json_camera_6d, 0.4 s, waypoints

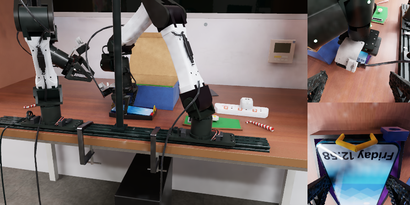R -103 21 1036, 10 95 28, 23 -30 93, 76. L -237 -99 983, 84 48 26, 11 31 -94, 87. Camera 367, 1 -95 -31
{"right": {"position": [-0.103, 0.021, 1.036], "rotation": [-0.968, 0.024, 0.250, 0.232, -0.296, 0.926], "gripper": 0.076}, "left": {"position": [-0.237, -0.099, 0.983], "rotation": [0.539, -0.817, -0.208, 0.112, 0.313, -0.943], "gripper": 0.087}}

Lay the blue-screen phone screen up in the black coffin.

{"right": {"position": [-0.103, 0.023, 1.036], "rotation": [-0.967, 0.032, 0.253, 0.232, -0.299, 0.926], "gripper": 0.088}, "left": {"position": [-0.237, -0.099, 0.983], "rotation": [0.539, -0.817, -0.208, 0.112, 0.314, -0.943], "gripper": 0.088}}
